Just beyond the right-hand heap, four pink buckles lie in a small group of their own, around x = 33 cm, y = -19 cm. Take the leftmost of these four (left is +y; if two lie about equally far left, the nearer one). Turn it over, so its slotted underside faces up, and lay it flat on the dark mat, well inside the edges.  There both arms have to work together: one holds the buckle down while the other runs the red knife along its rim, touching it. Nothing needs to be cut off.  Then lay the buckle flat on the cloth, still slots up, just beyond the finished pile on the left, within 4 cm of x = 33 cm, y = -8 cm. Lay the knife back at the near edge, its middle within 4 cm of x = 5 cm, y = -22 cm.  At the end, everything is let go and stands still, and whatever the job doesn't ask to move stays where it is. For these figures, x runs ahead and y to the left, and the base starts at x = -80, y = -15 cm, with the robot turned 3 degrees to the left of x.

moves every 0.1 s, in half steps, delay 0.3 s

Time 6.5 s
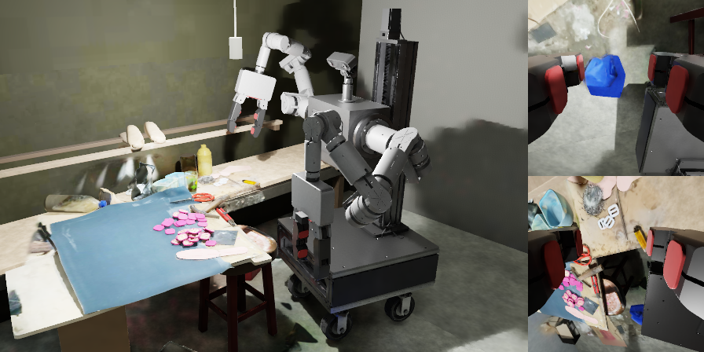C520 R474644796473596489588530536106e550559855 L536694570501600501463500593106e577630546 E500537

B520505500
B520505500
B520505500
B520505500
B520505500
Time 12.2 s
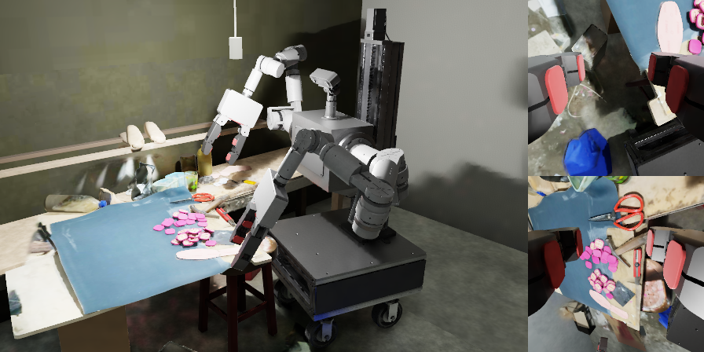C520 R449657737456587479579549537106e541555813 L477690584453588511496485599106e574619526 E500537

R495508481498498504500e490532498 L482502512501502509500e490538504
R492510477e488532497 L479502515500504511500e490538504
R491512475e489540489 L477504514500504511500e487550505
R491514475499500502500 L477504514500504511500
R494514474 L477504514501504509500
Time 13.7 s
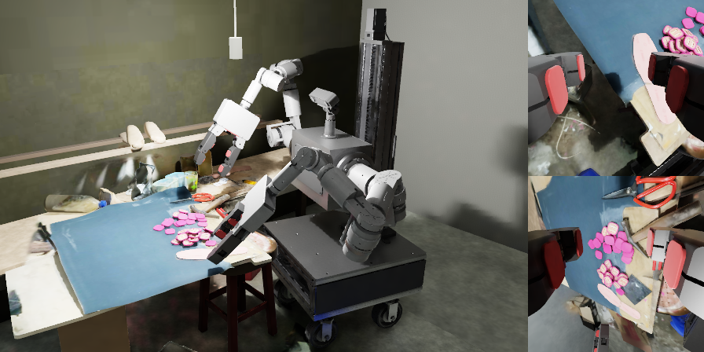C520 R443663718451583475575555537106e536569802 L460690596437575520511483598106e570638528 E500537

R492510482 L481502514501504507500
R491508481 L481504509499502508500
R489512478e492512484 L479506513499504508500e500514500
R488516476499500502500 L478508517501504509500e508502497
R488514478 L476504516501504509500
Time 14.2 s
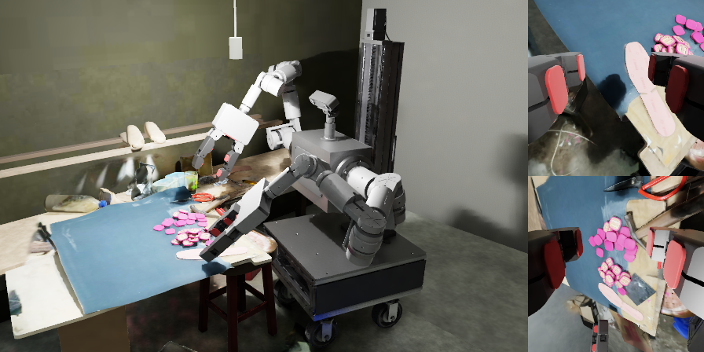C520 R441666713450582474574557537106e534571798 L454691599433570522516484597106e571640527 E500537

R488512478498500504500 L475504513501504509500
R488512478 L476504516501504509500
R488512478 L476506516501504509500
R490512483499498502500 L479504513501504509500
R491512481 L480504511501504509500
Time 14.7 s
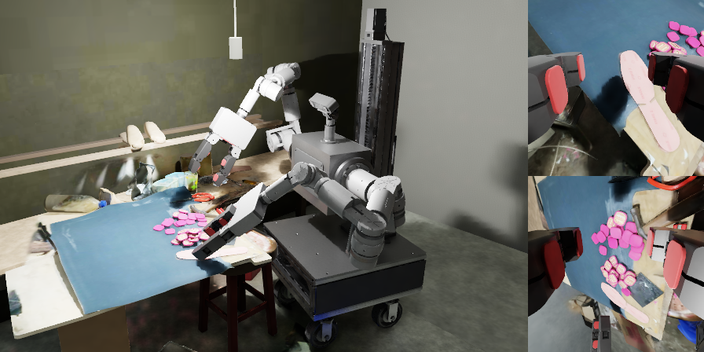C520 R438669707448581474573558536106e533572793 L448692604429565526521485597106e571642527 E500537

R489512478 L479506513501504509500
R488514478499500502500 L479508515501504509500
R488514478 L476506516501502509500
R486512477499500502500 L476506516501502509500
R488512478 L478506517501504509500
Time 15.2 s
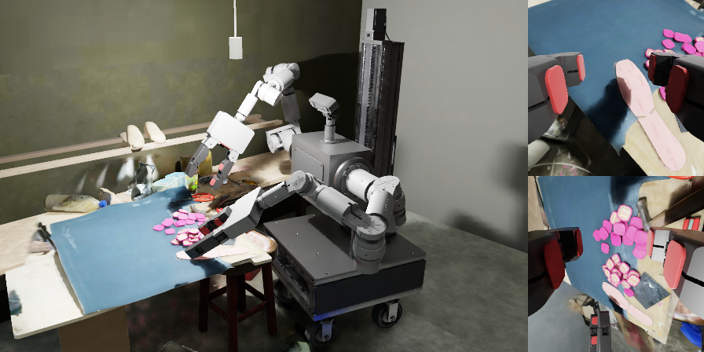C520 R435671701447580472572559536106e531572788 L442693607425559529526486596106e571645527 E500537

R488512478498498504500 L478506517499504508500
R490512483 L481506514500504506500
R490512483 L481504514501504507500e490556509
R487510479 L478506512501504507500e486570514
R486512477499500502500 L476508516501504507500
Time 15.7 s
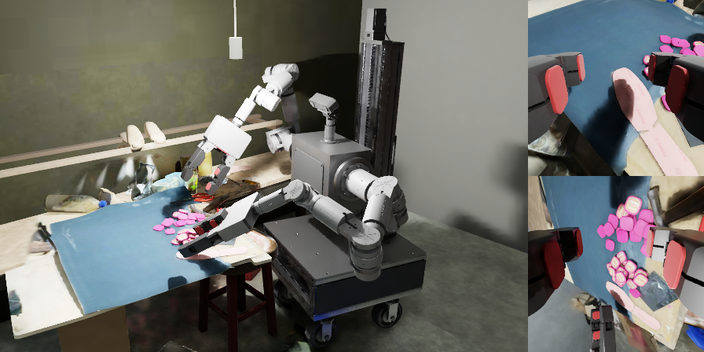C520 R432674695446579471570562536106e530572782 L437694611422554531530488595106e569653528 E500537

R488514478 L478508517501504509500
R488512478499500502500 L477508514501504509500e491560518
R488514478 L476506516499506508500e488566523
R488514478498500504500 L477508519501506507500
R490512483 L483506515502504505500
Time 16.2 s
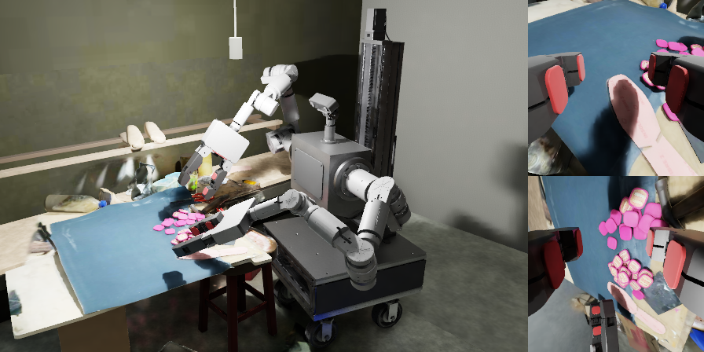C520 R429677690445578471569562536106e528573776 L431695615419548535534490593106e566665530 E500537

R490510483 L482504512500502506500
R489512480499498502500 L477506514499504508500e494552526
R488514478 L476506516501504509500e495556528
R486512477 L478508517503504508500
R488514478 L478508517501504507500
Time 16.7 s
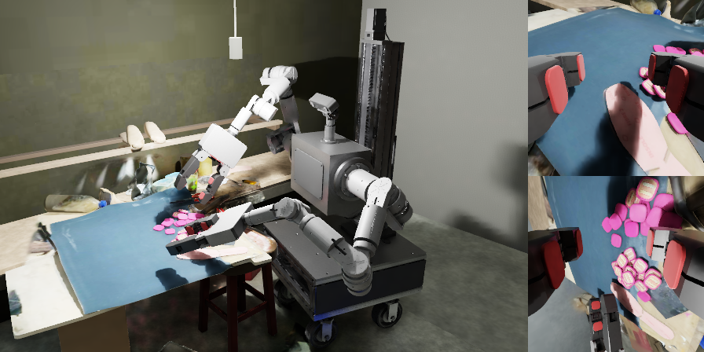C520 R426679685443577470568564535106e527574770 L425696618418542538539492592106e565676534 E500537

R488512478499500502500 L476506516501504509500
R489512478 L476504516501504509500e496534524
R491510481499500502500 L481506514500504506500e497532523
R492510484 L484504513500504504500
R491510485499498502500e487500488 L484504513502504505500
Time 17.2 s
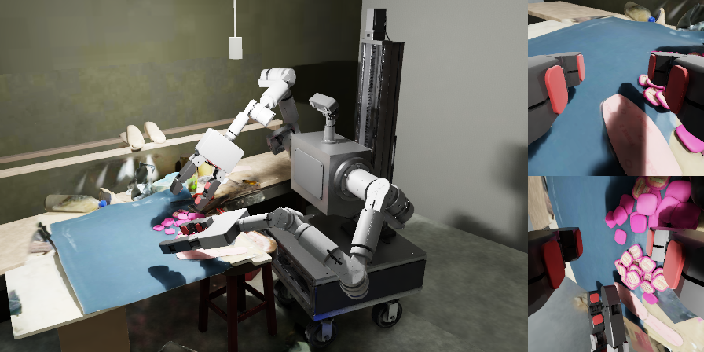C520 R423682679443576469567565536106e525575765 L420697622416536541542494591106e564684539 E500537

R491510485e487498490 L485504511502502505500
R493510486 L487504510500502504500
R492508488499500502500 L488502508500502504500
R494506489 L488502508500502504500e499518517
R496506490e488498493 L488502508500502504500e499518517
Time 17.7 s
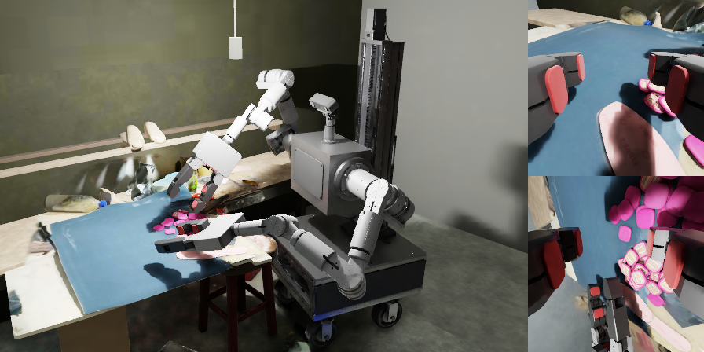C520 R420685675442575468566566536106e523576761 L415699626416532544545496589106e563690543 E500537

R495506491e484498496 L491504507
R495504491 L493504506499502502500
R496506494 L493502506498502504500
R496506494 L494502504e502510512
R498504495499500502500 L494500504501502503500
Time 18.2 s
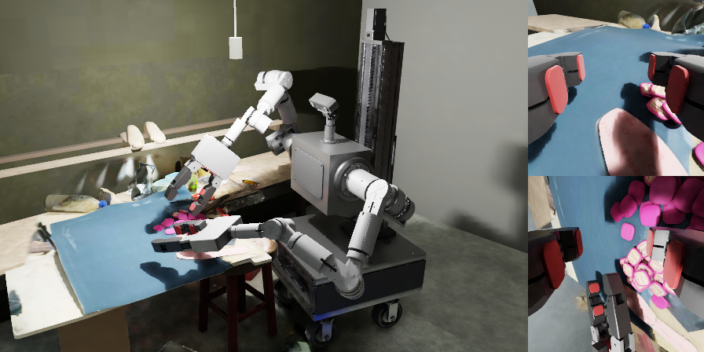C520 R418686672441574468565567535106e521577758 L412699627416529545547498588106e562693545 E500537

R498504495 L494504504
R498504495e485496500 L494502504
R498504495e481494503 L496502505499500502500
R497502497 L497502503
R497504497 L497502503501502503500
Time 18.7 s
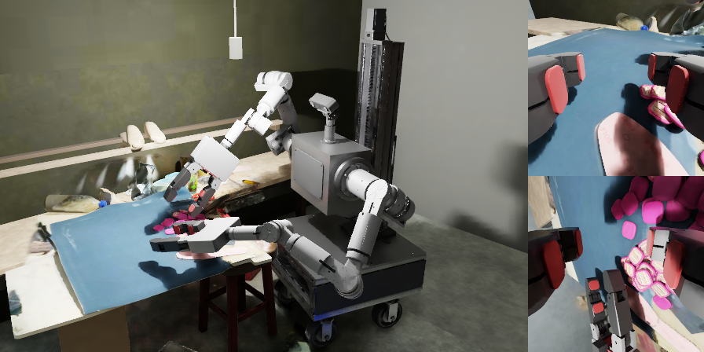C520 R418687670441574468565568535106e521578757 L411700628416527547548498588106e561694546 E500537

R497504497 L495502502
R497504497 L495500502e501510513
R500504496 L497502503e500512515
R499504497 L497502503499500502500
R497502497e488496502 L497502503
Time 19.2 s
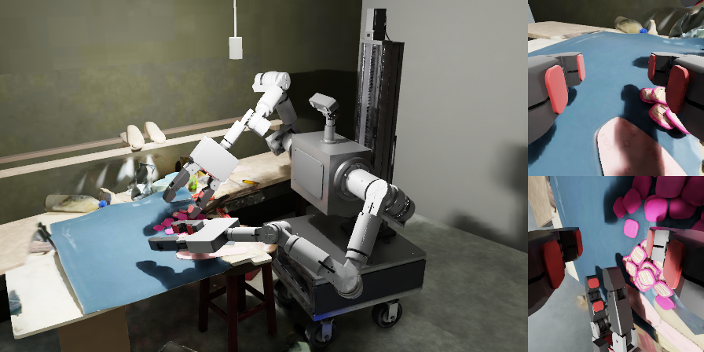C520 R417687669441573467565568535106e519578757 L409699629416525547549499587106e561695547 E500537

R498502495e486496503 L497504503
R498504495 L497500503501502503500
R499504497 L497502501
hold
hold
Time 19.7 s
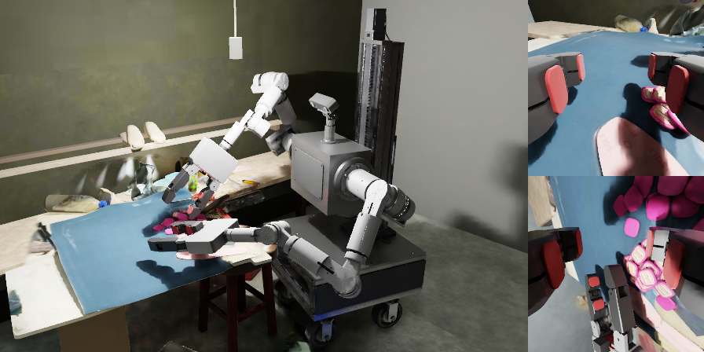C520 R417688668441573467564568535106e517579757 L409700630416525548549500587106e561696549 E500537

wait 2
R498502499
R496502498
R496502498
R494502498499500502500
R494504498
R496504498
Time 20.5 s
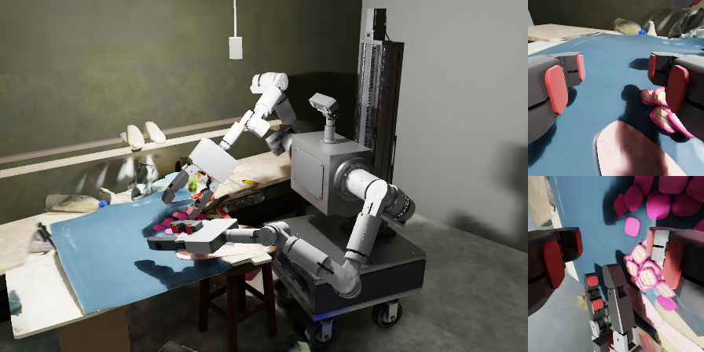C520 R416688667441574467565568535106e516579756 L408699630416523548550500587106e561696549 E500537

R498502499e484500508
R496502498e481500509
R494502498
R496504500
R496504500
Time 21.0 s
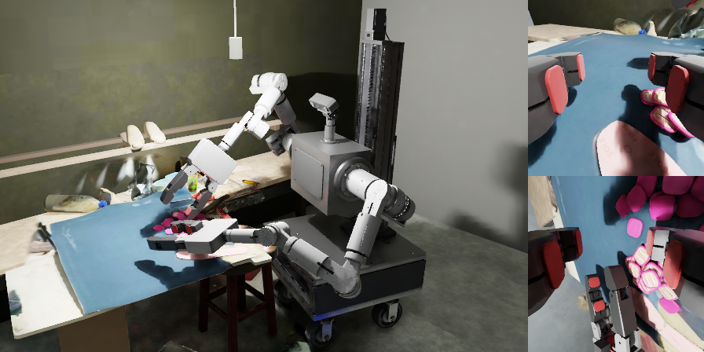C520 R415688667440573467564569535106e515579756 L408699630416523548550500587106e561696549 E500537

R496504498
R496504498
R496502498
R496502498e484502507
R494502498e482502508
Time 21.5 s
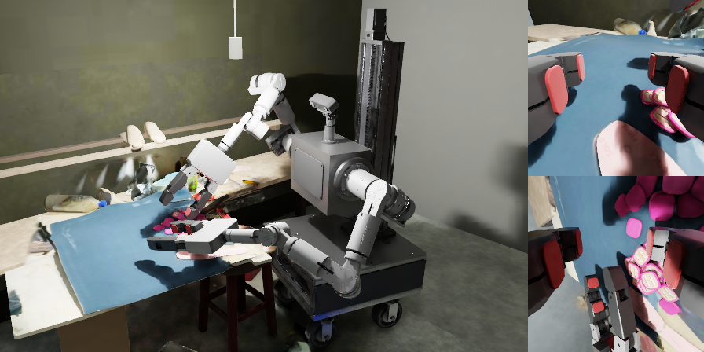C520 R414689667440573467564568535106e513579756 L408699630416523548550500587106e561696549 E500537

R494502498
R496504500
R496504498
R496504498
R496502498
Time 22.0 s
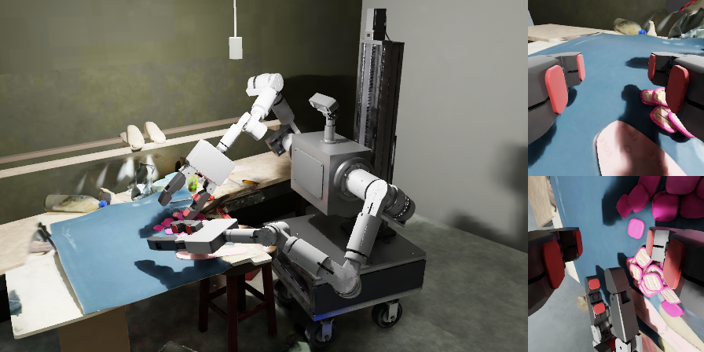C520 R413689666440573467564568535106e511580757 L408699630416523548550500587106e561696549 E500537

R496502498
R496502498
R496504500e484502507
R494504500e482502508
R494502498
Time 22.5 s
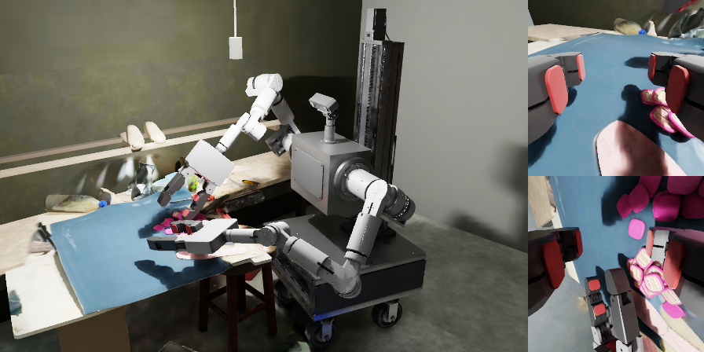C520 R412690666440573467564568535106e510580756 L408699630416523548550500587106e561696549 E500537

R496504498
R496504498
R496502498
R496502498
R496504498
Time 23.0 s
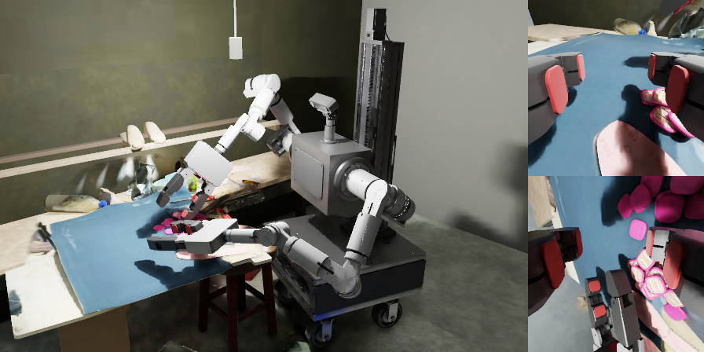C520 R411690666440573467564568535106e508580757 L408699630416523548550500587106e561696549 E500537

R496504498
R494504498e484502507
R494502500e484502508
R496502500
R496502498
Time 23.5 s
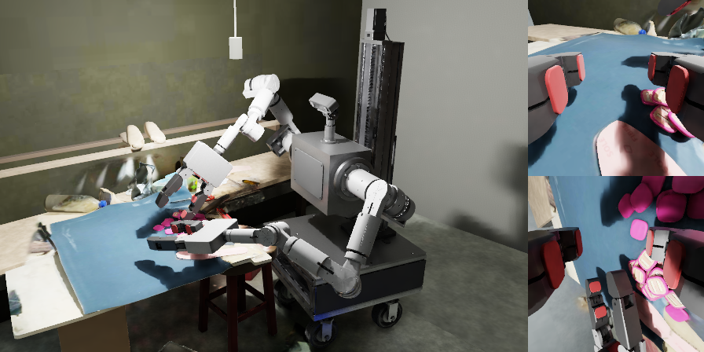C520 R410691665440573467564568535106e507581756 L408699630416523548550500587106e561696549 E500537

R496504498
R496504498
R496502498
R494502498
R494504498
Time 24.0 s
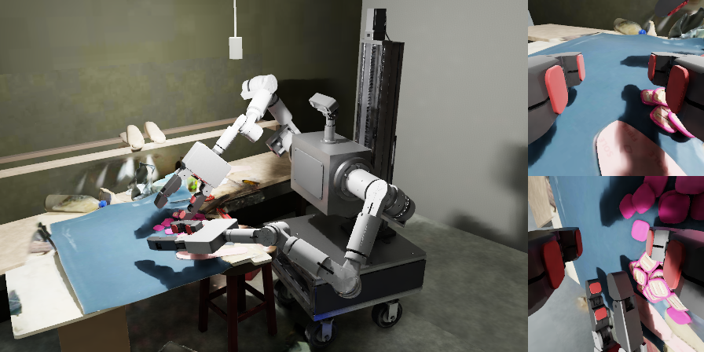C520 R409691665440573467564568535106e504581757 L408699630416523548550500587106e561696549 E500537

R496504498
R496502500e486502507
R496502500e485502509
R496502498
R496504498
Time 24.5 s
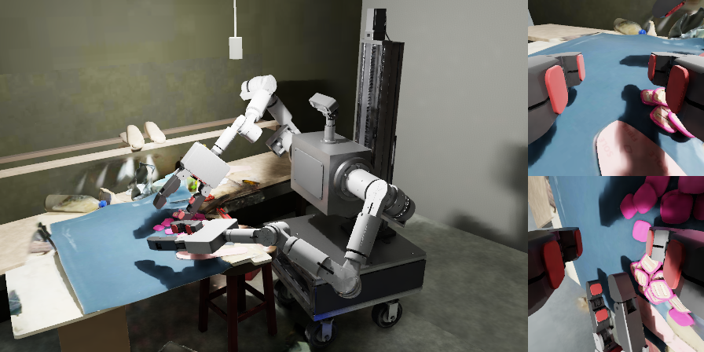C520 R408692664440573467564568535106e503582756 L408699630416523548550500587106e561696549 E500537

R496504498
R496504498
R496502498
R496502498
R494502498
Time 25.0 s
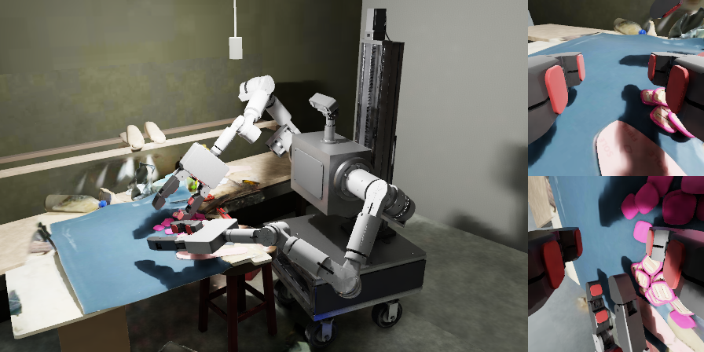C520 R407692664440573467564568535106e501582757 L408699630416523548550500587106e561696549 E500537

R494504498
R496504500
R496504500e486502507
R496502498e486504507
R496502498
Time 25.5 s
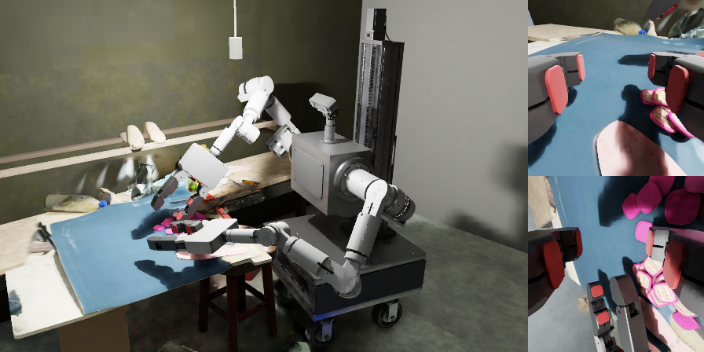C520 R406692664440573467564568534106e500583756 L408699630416523548550500587106e561696549 E500537

R496504498
R496504498
R496502500
R494502500
R494504498
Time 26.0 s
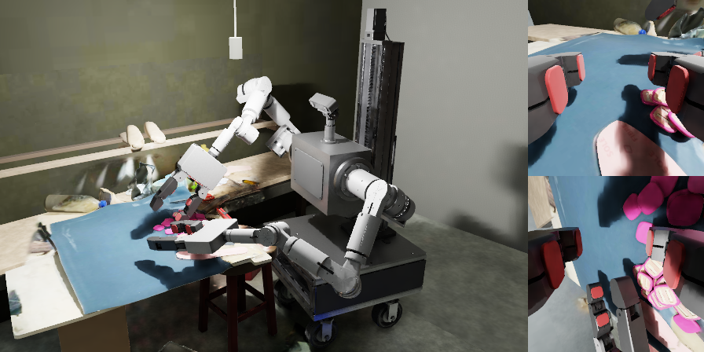C520 R405693663440573467564568535106e498583757 L408699630416523548550500587106e561696549 E500537

R496504498
R499502497
R498504499
R498506499
R498506499e490504504
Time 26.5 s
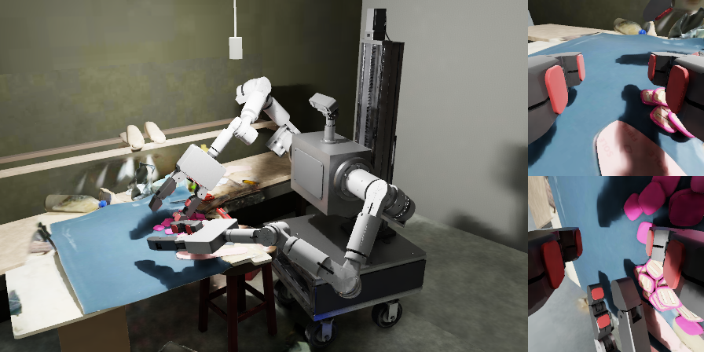C520 R404693663440573467564568534106e497584756 L408699630416523548550500587106e561696549 E500537

R498506499e489504506
R498506499
R500506500
R500504500
R498504499
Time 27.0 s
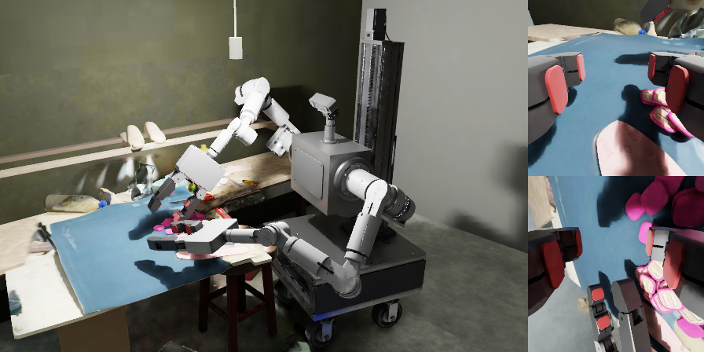C520 R404694663440573467564569535106e496585756 L408699630416523548550500587106e561696549 E500537

R498506499
R500506500
R500506500
R498506499
R498506499
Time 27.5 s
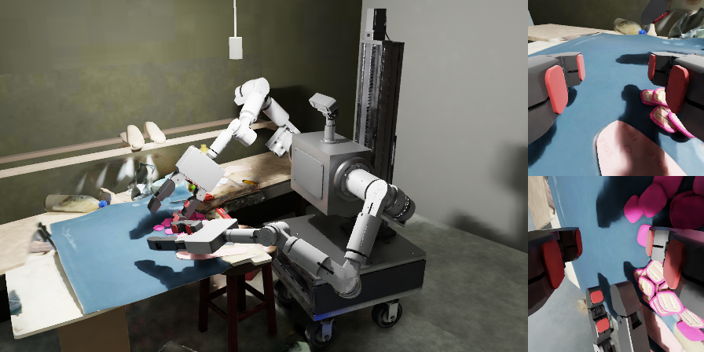C520 R403695663440573467564568535106e496585756 L408699630416523548550500587106e561696549 E500537

R500504500
R500504500
R499506497e490504504
R498506499e487504505
R498506499
